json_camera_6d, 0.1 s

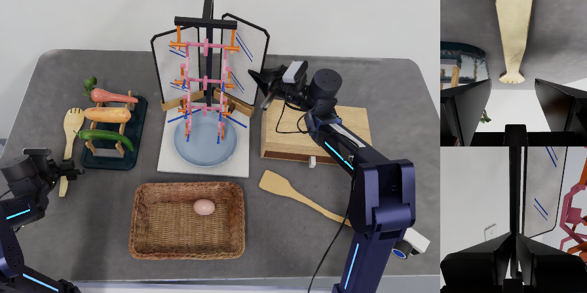R 82 -188 787, -85 -48 23, -53 74 -42, 4. L -449 42 885, -10 -39 91, -99 7 -8, 46. Camera 860, 4 -48 -88
{"right": {"position": [0.082, -0.188, 0.787], "rotation": [-0.036, 0.475, 0.879, -0.531, 0.736, -0.419], "gripper": 0.004}, "left": {"position": [-0.449, 0.042, 0.885], "rotation": [0.037, 0.917, 0.398, -0.994, 0.073, -0.077], "gripper": 0.046}}

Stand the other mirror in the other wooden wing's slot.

{"right": {"position": [0.081, -0.188, 0.789], "rotation": [-0.042, 0.478, 0.877, -0.538, 0.729, -0.423], "gripper": 0.000}, "left": {"position": [-0.449, 0.042, 0.885], "rotation": [0.037, 0.916, 0.399, -0.994, 0.073, -0.077], "gripper": 0.046}}
